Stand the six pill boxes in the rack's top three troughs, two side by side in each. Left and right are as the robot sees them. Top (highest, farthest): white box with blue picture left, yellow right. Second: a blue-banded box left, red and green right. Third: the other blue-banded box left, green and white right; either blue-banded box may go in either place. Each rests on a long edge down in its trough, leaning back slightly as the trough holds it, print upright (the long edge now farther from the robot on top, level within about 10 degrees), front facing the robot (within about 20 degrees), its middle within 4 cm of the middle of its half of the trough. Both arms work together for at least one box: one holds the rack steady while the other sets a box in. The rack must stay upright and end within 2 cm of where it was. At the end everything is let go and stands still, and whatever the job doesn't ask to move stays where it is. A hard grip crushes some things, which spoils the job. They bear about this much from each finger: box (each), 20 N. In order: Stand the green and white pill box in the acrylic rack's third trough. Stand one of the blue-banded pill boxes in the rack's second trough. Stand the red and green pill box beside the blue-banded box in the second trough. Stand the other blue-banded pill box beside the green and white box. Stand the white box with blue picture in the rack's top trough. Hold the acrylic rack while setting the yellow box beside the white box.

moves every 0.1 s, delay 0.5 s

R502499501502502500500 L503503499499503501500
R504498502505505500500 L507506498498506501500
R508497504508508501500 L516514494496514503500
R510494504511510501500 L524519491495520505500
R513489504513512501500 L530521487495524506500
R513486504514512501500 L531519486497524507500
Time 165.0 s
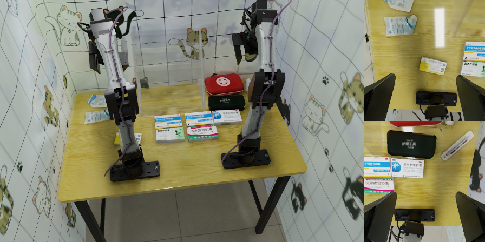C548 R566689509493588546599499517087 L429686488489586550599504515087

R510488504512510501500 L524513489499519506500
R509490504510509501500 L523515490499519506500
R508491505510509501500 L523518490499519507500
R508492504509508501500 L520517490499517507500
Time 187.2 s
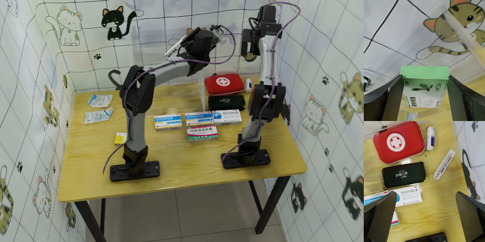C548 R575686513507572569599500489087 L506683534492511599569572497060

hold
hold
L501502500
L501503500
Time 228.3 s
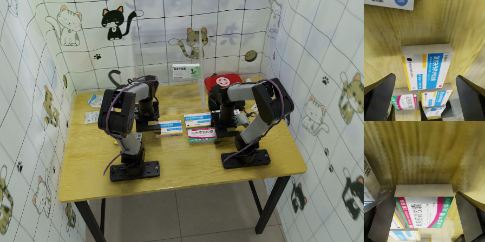C548 R536762469499600500512500401087 L471752474499599511486489598087

L500500501498500500500
L499500503495500500500
L498501504493500499500
L498501501493501499500
L499502497492501499500
L500502494491502498500
L500502495490501498500
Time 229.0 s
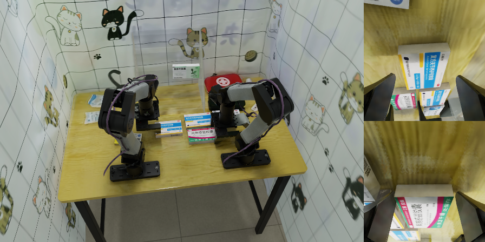C548 R536762469499600500512500401087 L471751475499599512486488598087

L499502495489501498500
L500501494489501497500
L500501493489501497500
L501501492488501497500
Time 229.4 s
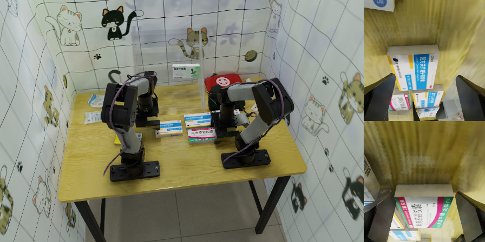C548 R536762469499600500512500401087 L470751480498600509486491599087

L501501492488501497500
L502501491488501497500
L502501489488501497500
L502501488488501497500
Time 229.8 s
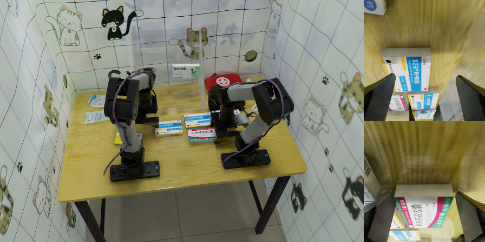C548 R536762469499600500512500401087 L468751483498600505485495599087

L503504485489501497500
L504507482490500497500
L504507481492500497500
L504509480492500497500
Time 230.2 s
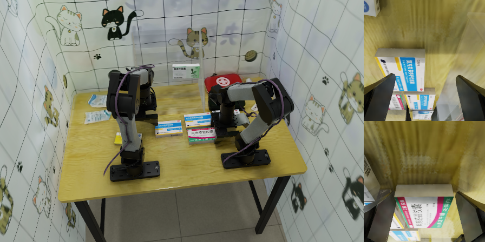C548 R536762469499600500512500401087 L467751485498600499486501599087

L504511478492500497500
L505513477492500497500
L505514478493500497500
L505513480495500497500
